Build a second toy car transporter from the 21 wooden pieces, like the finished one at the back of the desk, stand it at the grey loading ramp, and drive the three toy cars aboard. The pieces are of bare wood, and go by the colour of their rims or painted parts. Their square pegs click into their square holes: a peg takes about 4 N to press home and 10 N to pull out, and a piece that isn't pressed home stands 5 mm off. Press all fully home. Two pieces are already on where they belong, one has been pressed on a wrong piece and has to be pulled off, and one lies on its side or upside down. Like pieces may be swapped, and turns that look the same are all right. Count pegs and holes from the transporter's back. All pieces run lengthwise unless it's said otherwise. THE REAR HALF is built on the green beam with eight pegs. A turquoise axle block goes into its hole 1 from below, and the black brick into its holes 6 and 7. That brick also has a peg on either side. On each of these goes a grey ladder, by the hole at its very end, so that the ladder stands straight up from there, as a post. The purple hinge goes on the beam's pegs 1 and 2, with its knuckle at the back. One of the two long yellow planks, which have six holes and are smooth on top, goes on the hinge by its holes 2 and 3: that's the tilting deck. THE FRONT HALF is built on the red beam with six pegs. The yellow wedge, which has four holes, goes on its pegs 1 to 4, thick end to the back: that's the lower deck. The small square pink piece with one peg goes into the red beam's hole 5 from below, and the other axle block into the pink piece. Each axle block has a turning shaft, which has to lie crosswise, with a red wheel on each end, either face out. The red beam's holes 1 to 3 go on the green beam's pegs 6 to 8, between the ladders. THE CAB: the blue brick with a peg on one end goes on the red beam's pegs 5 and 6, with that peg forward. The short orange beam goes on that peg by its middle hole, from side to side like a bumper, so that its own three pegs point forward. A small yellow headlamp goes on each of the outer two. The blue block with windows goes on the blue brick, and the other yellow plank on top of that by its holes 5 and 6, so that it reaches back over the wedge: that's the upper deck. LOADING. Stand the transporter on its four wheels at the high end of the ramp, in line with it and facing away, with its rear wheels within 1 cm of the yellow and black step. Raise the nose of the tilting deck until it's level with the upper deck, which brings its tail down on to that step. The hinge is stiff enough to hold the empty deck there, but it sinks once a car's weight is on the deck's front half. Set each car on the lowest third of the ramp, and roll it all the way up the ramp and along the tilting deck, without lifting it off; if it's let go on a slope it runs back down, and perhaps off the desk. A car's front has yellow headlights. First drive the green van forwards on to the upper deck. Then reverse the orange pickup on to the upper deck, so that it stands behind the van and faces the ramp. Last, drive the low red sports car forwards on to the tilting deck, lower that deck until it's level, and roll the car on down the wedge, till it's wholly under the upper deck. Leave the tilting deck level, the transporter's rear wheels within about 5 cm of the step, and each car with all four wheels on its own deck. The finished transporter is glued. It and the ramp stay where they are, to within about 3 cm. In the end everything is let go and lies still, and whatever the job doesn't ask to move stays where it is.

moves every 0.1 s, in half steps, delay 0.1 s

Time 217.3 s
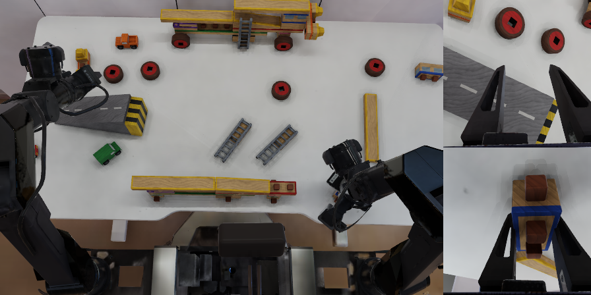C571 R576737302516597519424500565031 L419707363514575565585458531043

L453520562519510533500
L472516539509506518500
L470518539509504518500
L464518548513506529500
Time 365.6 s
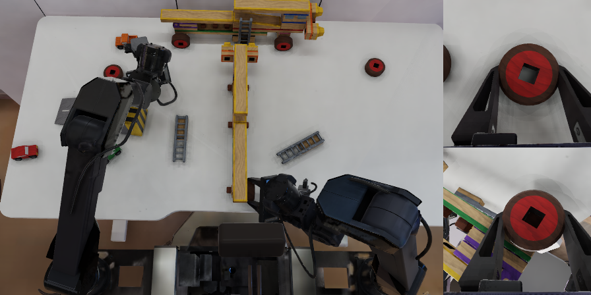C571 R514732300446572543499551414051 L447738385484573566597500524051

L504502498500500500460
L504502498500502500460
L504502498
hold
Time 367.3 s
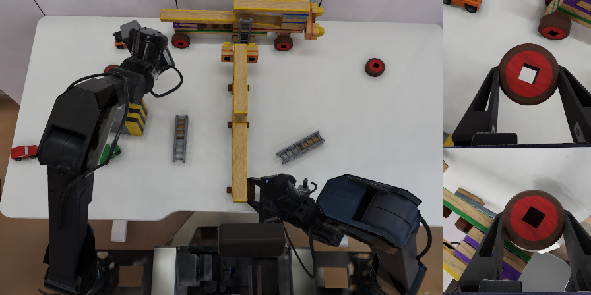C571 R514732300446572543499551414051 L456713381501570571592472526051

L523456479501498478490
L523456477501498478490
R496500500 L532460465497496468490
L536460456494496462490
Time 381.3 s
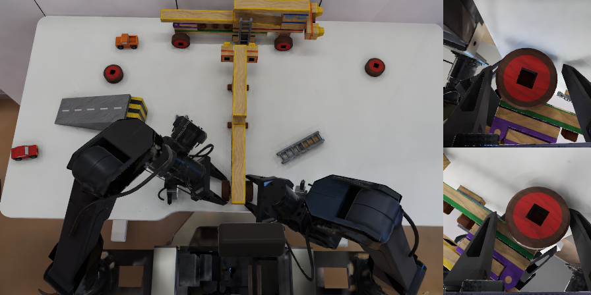C571 R512734300445569547498555416067 L501735299573563473500539592066

R529490489 L480488503
R553478480 L460482506
R551478484 L465484510
R544466500506492498494 L461478516504498502500
R550456506508482494494 L449470518506500504500
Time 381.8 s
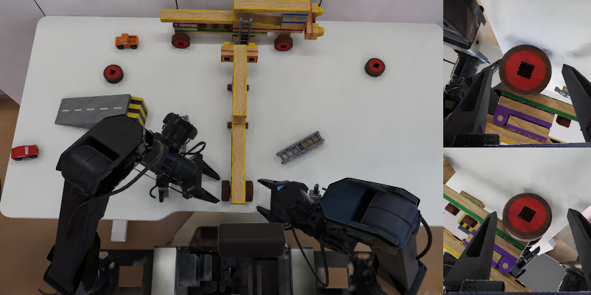C571 R521732297447572545501554416066 L495733300572564472501539592066

R542462510506490496500 L461472520506498502500
R521466523510486496490 L463468528510498504500
R509478530513472489490 L453464530514500509500
R503478532510484494494 L463468526510498504500
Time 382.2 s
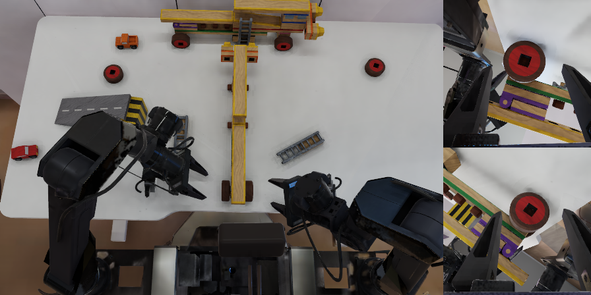C571 R528728298446574540518557420056 L487728302569568474501535594066

R498476536510484496490 L471468533514500507500
R500482534512472491491 L468468537519504513500
R500478548514470491488 L468460547523504515500
R500478548514470491493 L470460549525504515500
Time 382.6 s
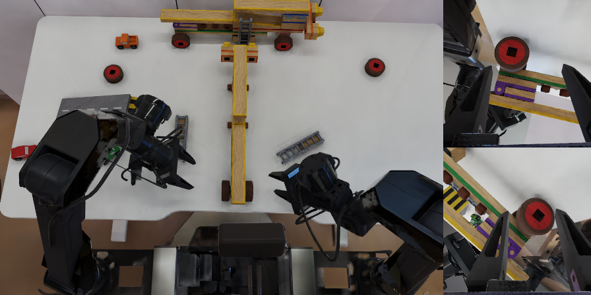C571 R528725304445576535537559429043 L480723308563575480501525597066

R500480548516470493500 L470466545523504515496
R502480548516468493500 L468466543521504515500
R502484548516468493500 L468468545521504515500
R502486550514468495500 L470472545521504517500
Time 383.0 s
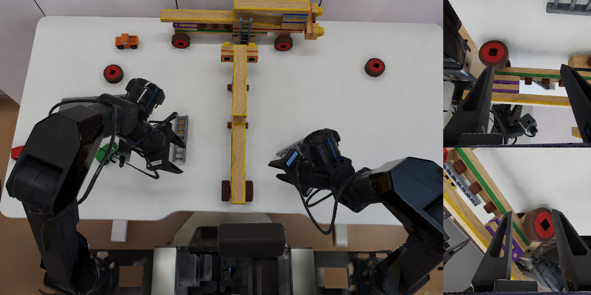C571 R529722311443577528558562447038 L474717316553584489503511599063

R502490548514468495500 L470474545521504517500
R504492550516468495500 L470476543519506517500
R504492548516468497500 L468476545519506519500
R504492548516468499500 L468478545519506519500
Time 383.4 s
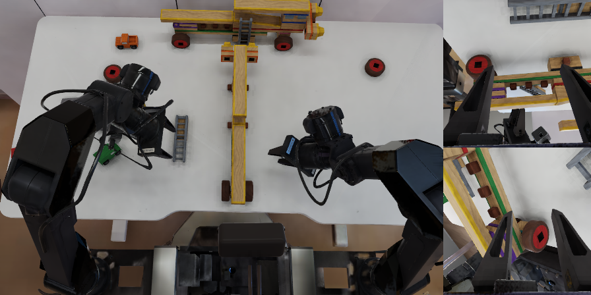C571 R529721318440577521572563471038 L468713324541591499507498600063

R504494548518468501500 L468480543517506519500
R504496550518468501500 L468484543517506519500
R504498548518468501500 L468486543517506521500
R504496550520468503500 L466488543515504521500
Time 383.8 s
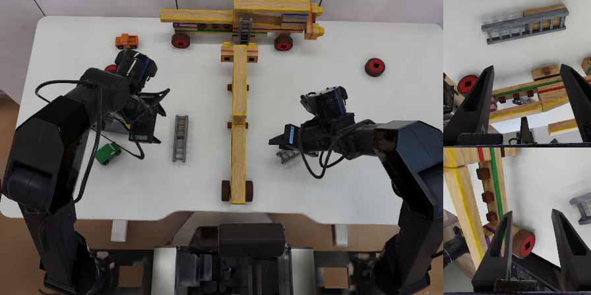C571 R530721326436576514576564498038 L462709332528596509514486598063

R504498548520468505500 L466490543513506523500
R504500550520468505500 L466492545513506523500
R506502550520470505500 L468494545513506523500
R506502550522470507500 L466494543513506523500
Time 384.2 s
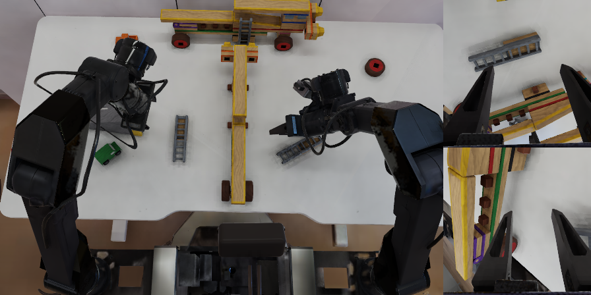C571 R530721334432573507572565525038 L456707340513597518521479596063

R506502548524470509500 L466496543513506525500
R504504548524472509500 L464498544511506525500
R504506548524474509500 L464500544509506524500
R504506548526474511500 L464502544509504526500
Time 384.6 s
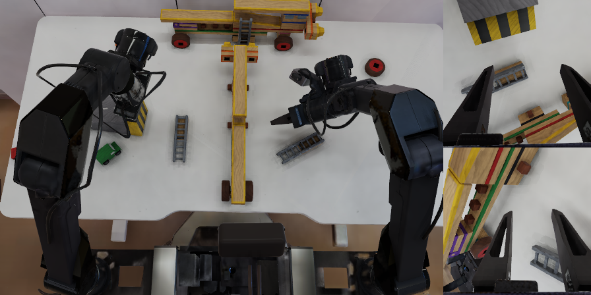C571 R531722342427568502560562551038 L449706348497596526530476592063

R506508548526474511500 L464504544509504526500
R506508548528474511500 L464506544509506526500
R506510548527476513500 L462508546507504528500
R506510548527478515500 L462508548507504528500
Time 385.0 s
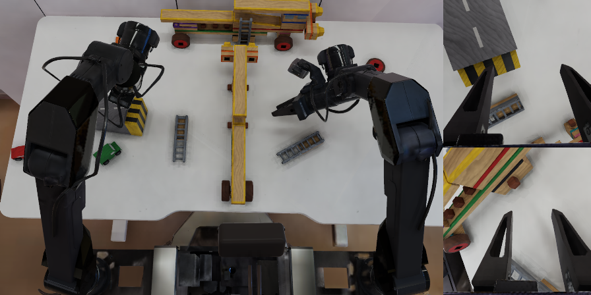C571 R531723349422562499542555572038 L442706356480592533539477589063

R506512548529480515500 L462514548505504528500
R506514548531480513500 L460516548505504530500
R506514546531480513500 L460518550505502530500
R506514546531482515500 L462520548505502530500
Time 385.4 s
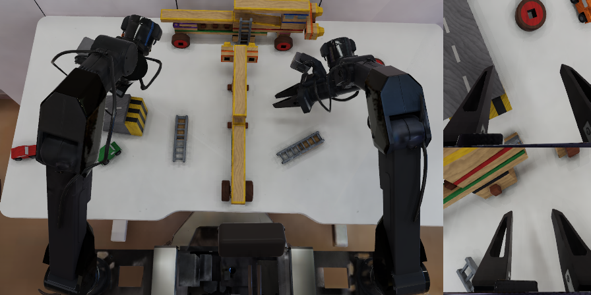C571 R531725357416554497524542588038 L435708365462585537547483587063

R508516546531484515500 L460524550503502532500
R506518544531486515500 L460528548501502530500
R505512530522492509500 L475522533501500518500
R505512524518494509500 L477522525501498514500
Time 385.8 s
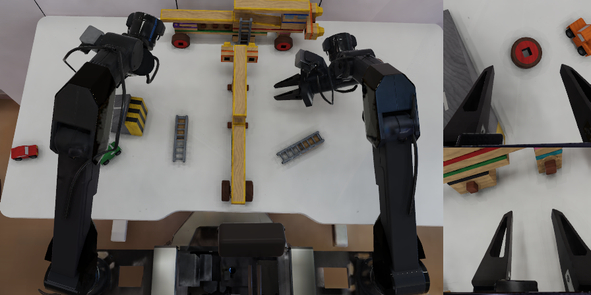C571 R532728364411546497510525596038 L428712374446574539551492586063

R503508524520492509500 L477518525501500516500
R505506528522494509500 L477518527499500516500
R505510522516496507500 L481520519497500512500
R499508516512498505500 L485518513500498508500
